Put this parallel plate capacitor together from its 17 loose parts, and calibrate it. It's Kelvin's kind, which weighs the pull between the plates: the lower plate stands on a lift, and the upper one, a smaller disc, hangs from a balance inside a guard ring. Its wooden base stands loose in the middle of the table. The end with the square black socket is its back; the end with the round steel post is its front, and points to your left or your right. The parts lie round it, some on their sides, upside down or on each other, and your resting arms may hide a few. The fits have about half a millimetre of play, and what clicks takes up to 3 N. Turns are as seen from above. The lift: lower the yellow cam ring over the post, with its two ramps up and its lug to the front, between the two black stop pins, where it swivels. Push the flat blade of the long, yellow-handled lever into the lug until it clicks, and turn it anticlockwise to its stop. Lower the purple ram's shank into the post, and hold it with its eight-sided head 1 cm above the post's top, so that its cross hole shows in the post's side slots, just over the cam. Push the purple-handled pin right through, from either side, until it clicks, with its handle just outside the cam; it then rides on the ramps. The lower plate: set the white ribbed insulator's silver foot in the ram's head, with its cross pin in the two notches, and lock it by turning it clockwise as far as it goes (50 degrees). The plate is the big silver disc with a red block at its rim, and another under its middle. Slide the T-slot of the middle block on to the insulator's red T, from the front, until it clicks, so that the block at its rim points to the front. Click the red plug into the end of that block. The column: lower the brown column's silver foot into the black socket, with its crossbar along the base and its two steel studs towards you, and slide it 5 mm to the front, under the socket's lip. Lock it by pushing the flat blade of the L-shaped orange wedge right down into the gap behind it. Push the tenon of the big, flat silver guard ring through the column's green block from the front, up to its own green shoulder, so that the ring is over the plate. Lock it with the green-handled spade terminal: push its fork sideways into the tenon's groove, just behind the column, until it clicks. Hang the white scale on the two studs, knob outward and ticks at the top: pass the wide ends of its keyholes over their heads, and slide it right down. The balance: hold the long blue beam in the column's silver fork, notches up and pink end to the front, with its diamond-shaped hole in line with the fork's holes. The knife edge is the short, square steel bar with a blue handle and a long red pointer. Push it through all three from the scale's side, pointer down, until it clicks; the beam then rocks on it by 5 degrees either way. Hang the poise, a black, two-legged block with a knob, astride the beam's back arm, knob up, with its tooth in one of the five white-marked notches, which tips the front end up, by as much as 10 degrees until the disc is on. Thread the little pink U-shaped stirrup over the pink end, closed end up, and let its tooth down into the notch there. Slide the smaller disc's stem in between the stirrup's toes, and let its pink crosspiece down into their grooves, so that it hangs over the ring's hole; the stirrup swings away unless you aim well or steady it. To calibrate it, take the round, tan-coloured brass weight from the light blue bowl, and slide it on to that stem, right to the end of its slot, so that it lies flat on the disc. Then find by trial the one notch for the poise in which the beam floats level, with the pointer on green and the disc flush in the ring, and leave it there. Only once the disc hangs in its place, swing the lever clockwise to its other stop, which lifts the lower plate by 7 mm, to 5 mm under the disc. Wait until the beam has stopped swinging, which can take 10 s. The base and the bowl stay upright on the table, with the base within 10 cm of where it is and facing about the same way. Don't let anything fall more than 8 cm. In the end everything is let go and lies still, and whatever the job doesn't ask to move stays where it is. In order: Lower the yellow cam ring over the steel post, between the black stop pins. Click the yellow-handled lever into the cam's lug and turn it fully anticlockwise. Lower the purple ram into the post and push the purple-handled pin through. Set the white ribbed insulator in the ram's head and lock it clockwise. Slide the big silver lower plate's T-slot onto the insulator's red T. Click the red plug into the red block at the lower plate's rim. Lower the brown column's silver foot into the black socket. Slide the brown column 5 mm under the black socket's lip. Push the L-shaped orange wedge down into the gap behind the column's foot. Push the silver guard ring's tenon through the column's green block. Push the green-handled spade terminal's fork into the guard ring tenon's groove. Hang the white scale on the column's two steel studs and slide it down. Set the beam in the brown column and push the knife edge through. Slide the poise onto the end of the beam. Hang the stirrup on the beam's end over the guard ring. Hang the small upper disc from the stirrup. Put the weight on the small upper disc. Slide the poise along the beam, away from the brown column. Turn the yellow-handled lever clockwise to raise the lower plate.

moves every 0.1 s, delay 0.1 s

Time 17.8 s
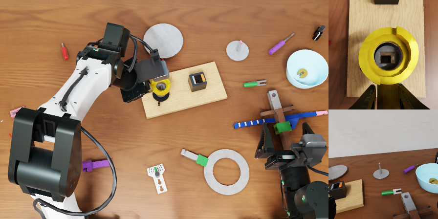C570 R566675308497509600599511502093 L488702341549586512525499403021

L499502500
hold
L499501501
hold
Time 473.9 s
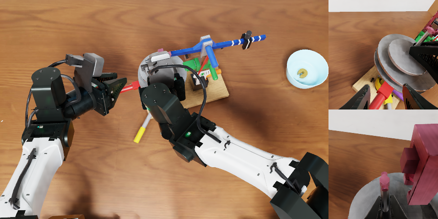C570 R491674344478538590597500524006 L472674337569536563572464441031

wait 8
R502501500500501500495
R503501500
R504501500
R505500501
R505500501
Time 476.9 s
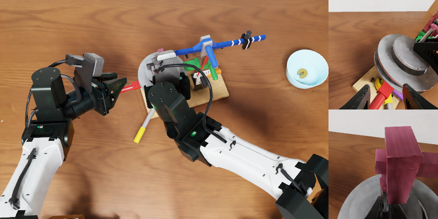C570 R494674345478537590597501523006 L472674337569536563572464441031

R502501500
hold
hold
hold
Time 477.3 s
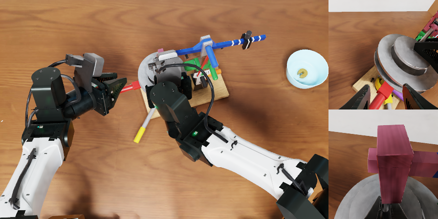C570 R495674345478538590597501523006 L472674337569536563572464441031

R502501500
R503501501
R503501501
hold
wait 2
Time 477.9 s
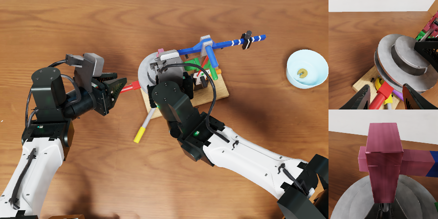C570 R495675345478538590597500523006 L472674337569536563572464441031

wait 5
R498502499
R497504498
R497504498
R498505498
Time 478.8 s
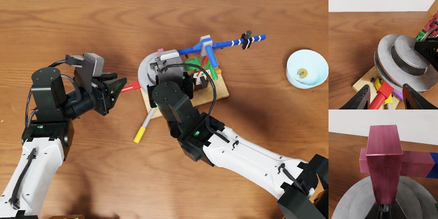C570 R495675345478537590597501523006 L472674337569536563572464441031

R497504498
R497504498
R497504498
R497504498
R499504499
R500504500
R500504500
R500504500
R500504500
R500504500
R500504500
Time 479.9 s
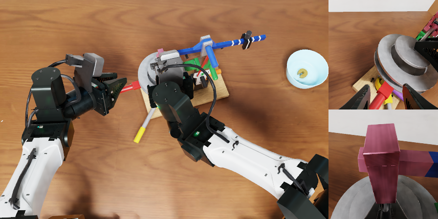C570 R496675345479537590597501523006 L472674337569536563572464441031

R499504500
R499503500
hold
hold
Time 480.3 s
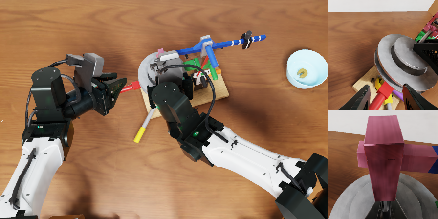C570 R495676345479538590597500523006 L472674337569536563572464441031

hold
R500500500500500500519
R500500500500500500519
R500500500500500500513
hold
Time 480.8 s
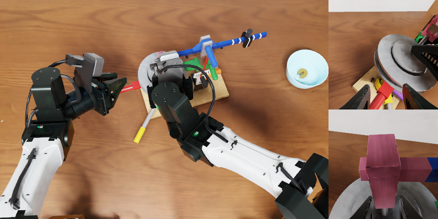C570 R495676345479538590597500523023 L472674337569536563572464441031

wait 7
R501499498
R502499496
R504495491
R506491486500501501500
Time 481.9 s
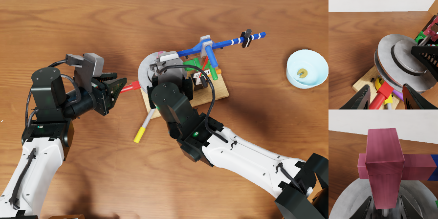C570 R495677344479538590597500523023 L472674337569536563572464441031

R511482480
R515473477502501504500
R527469477502501505506
R537470477501502505506
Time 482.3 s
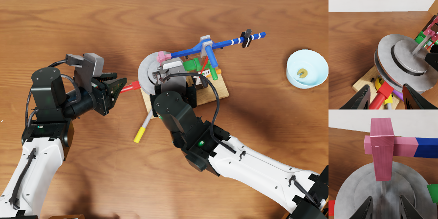C570 R500671336478538590597501523027 L472674337569536563572464441031

R550477475498502504510
R558483474497503504508
R566498473493505504510
R567510471489505503507
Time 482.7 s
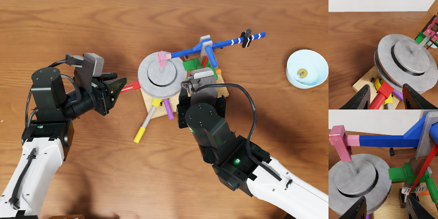C570 R518667328483541589598502518039 L472674337569536563572464441031

R567526470483508502510
R565534471478511502507
R561528477474517504510
R558518483473521507507
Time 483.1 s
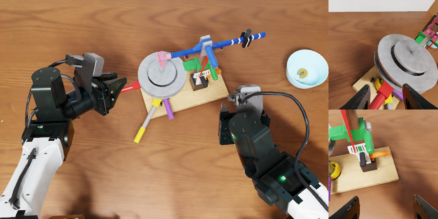C570 R544679317499565576600499502052 L472674337569536563572464441031

R550498502473528511500
R544483519474533514500
R540483540476536515500
R541493551477537516500
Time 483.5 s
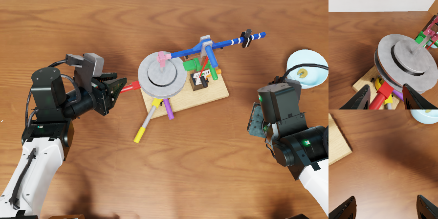C570 R563681318519588543594497465054 L472674337569536563572464441031

R541502562483535516500
R543510567488533515500
R543520563492529514500
R543525559494527513500
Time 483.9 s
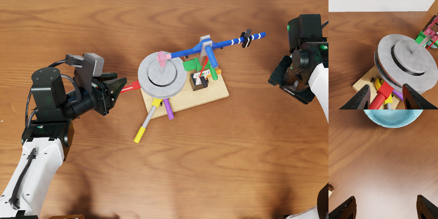C570 R580686340519597516574497433054 L472674337569536563572464441031

R541528550497523511500
R540530545499521510500
R535528533499517509500
R531525525500514508500
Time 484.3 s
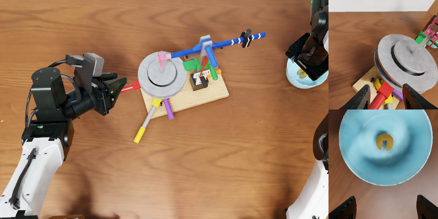C570 R594699356514599508557498418055 L472674337569536563572464441031

R522517516500510506500
R516510512501507505500
R508503507501504503500
R504498504501503503500
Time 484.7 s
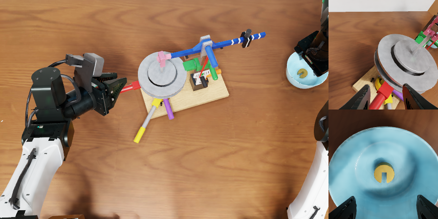C570 R600705360512599506550499414055 L472674337569536563572464441031

R503497502501502503500
R503497502501502503500
R503498501501502503500
R503498501
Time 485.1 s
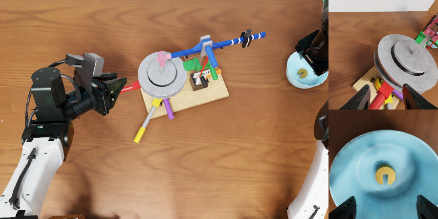C570 R600704360511599506549500413055 L472674337569536563572464441031

R503498501
R501499500
hold
hold
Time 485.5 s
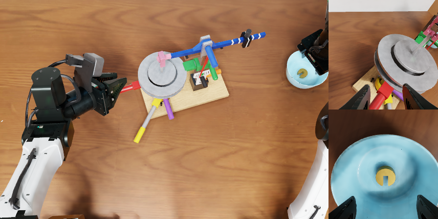C570 R601704360509599507548501413055 L472674337569536563572464441031

hold
hold
hold
R500505500500500499488
R500509500500500498488
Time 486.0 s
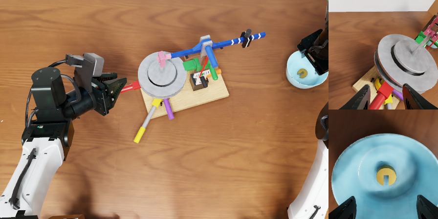C570 R601704360509599507548501413049 L472674337569536563572464441031

R500515499499500498493
R500519497498500497500
R500521497498500497500
R500523496497499496500
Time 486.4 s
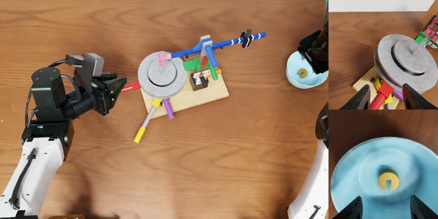C570 R601708361510599508548503412043 L472674337569536563572464441031

R500523496497499496500
R500522496497499496500
R500519496497499496500
R500517496497500496500
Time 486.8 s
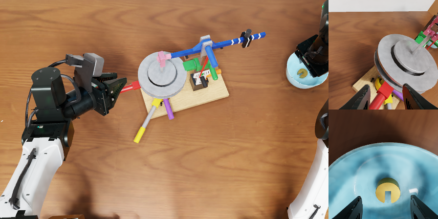C570 R601712361511599508548502412043 L472674337569536563572464441031

R500516496498500496500
R500515496498500496500
R500513495497499496500
R500512496497499496500
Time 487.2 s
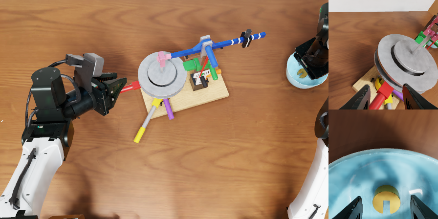C570 R602715361512599508547501412043 L472674337569536563572464441031

R499510496498499497500
R498509496498499497500
R498507496498499497500
R498506497498499497500
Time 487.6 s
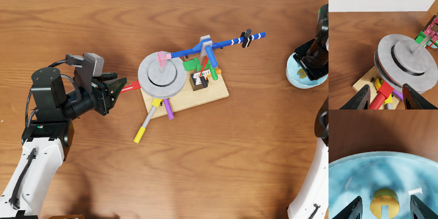C570 R602716361512599507547501412043 L472674337569536563572464441031

R498506497498499497500
R498506497498499497500
R498505497498499498500
R499503498
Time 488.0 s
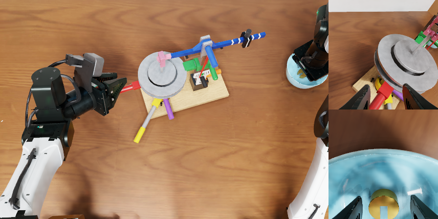C570 R602717360514599506547499412043 L472674337569536563572464441031

R500502499
hold
hold
hold
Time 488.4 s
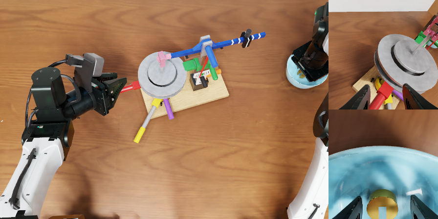C570 R602718360515599506548498412043 L472674337569536563572464441031

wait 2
R500500500500500500460
R500500500500500500460
R500500500500500500473
R500500500500500500473
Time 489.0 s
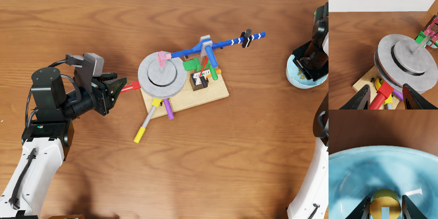C570 R602718360515599506548498412028 L472674337569536563572464441031

R500500500500500500473
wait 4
R500497500
R501493500
R501483502
R501473504502500500490
R497460508504497501490
R493451509506494503490
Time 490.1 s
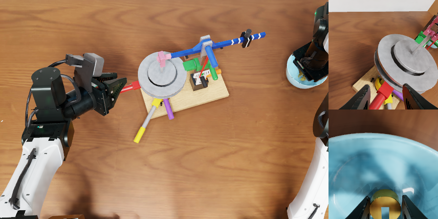C570 R601714358514599501548494412028 L472674337569536563572464441031

R479438509511486508490
R465426510516478512490
R448412505521467516490
R436408496523460519490
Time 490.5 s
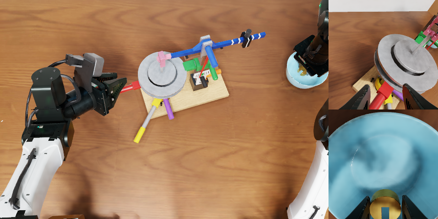C570 R594702359505599510560504420028 L472674337569536563572464441031

R430415482523454518490
R428423473522452516490
R429431463522450512490
R431434458524449509490
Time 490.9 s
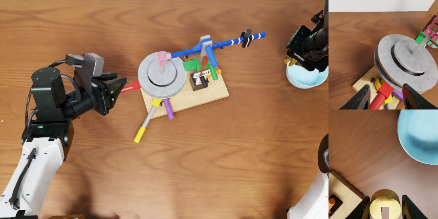C570 R571678349480595526588529462028 L472674337569536563572464441031

R435442450524446505490
R437448445525444501490
R441465442524441496490
R445478441523439493490
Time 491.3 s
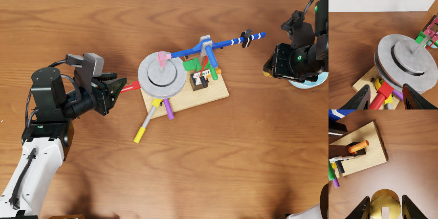C570 R552668332466590528594529519028 L472674337569536563572464441031

R452495446520439489490
R457506453519439486490
R460516463517439485490
R464522472517440483490
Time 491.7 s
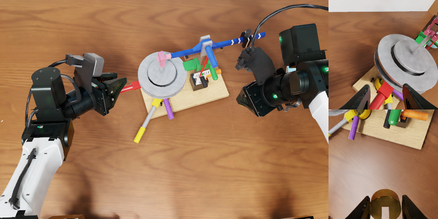C570 R537674317464592517566513574028 L472674337569536563572464441031

R465527481516442484490
R466533486513443484490
R465540489510446485490
R465544490507448486490
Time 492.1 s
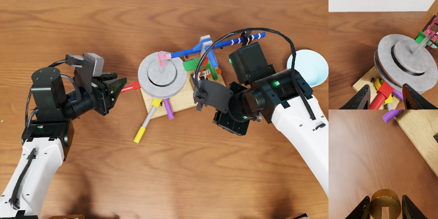C570 R524687312473596507515497599028 L472674337569536563572464441031

R464545489506451488490
R464547488504452489490
R468545486502458491490
R472543485501464493490
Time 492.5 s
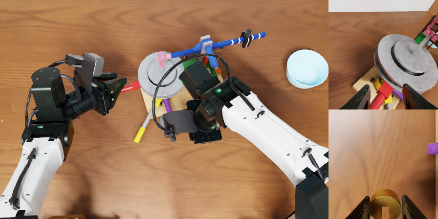C570 R512705307485599497467498595028 L472674337569536563572464441031

R481533489501474497490
R488526490499482498490
R495516495499490500490
R496511498500495501490
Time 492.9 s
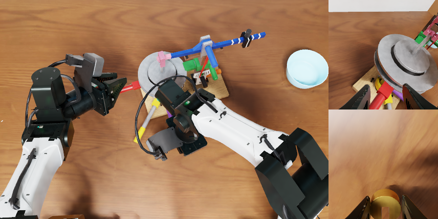C570 R508715305489599494452500588028 L472674337569536563572464441031

R498505499500497502490
R498502499
R498500499
R497498499
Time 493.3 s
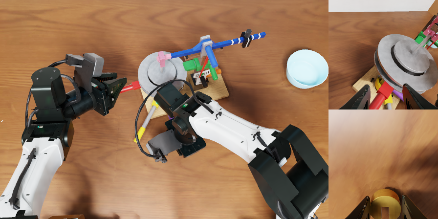C570 R509717305490599494451500587028 L472674337569536563572464441031

R497498499
R497497499
R497497499
R497497499
R497497499
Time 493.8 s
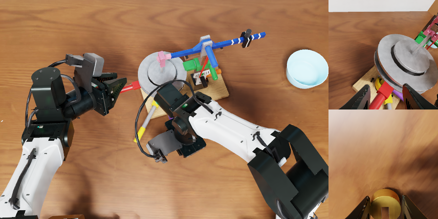C570 R509717305489599494450500587028 L472674337569536563572464441031

R497497499
R497498499
R498498499
R498498500
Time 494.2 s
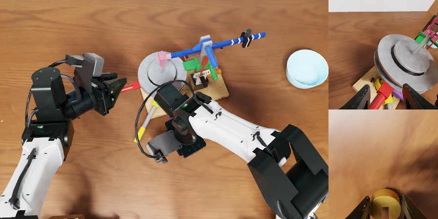C570 R508717304489599494450500586028 L472674337569536563572464441031

R499498500
R499498500
R500498501
R500498501
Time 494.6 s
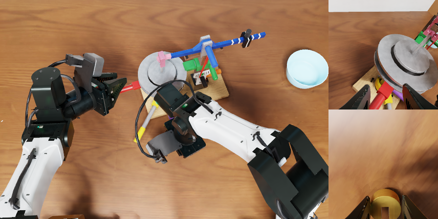C570 R508717304488599494450499586028 L472674337569536563572464441031

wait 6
R500501501
R500504501
R500505500
R501508499
R502509499500499499490
R502508499
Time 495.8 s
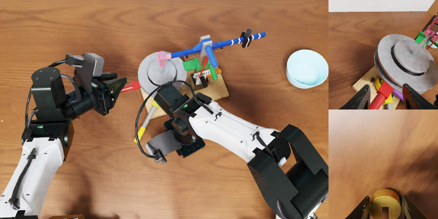C570 R507717305487599495450498586028 L472674337569536563572464441031

R503507498
R502507498
R502507498
R502506498
R503506498
R502506498
R502505499
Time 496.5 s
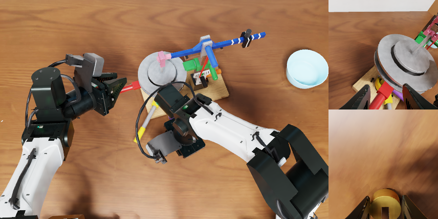C570 R507718305487599495449498586028 L472674337569536563572464441031

R501505499
R501504499
R501503500
hold
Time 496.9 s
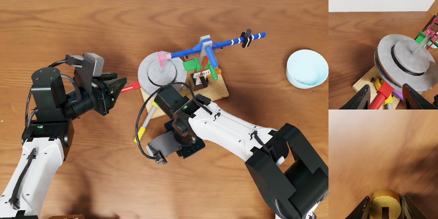C570 R508719304488599494449499586028 L472674337569536563572464441031

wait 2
R501501501500500499527
R501501501500500499527
R501500501500500499521
hold
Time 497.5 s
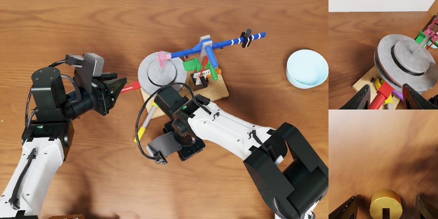C570 R508719304489599494449500586053 L472674337569536563572464441031

R499498501
R499498501
R498498501
R498498501
R498498502
R498498502
R498498502
R498498501
hold
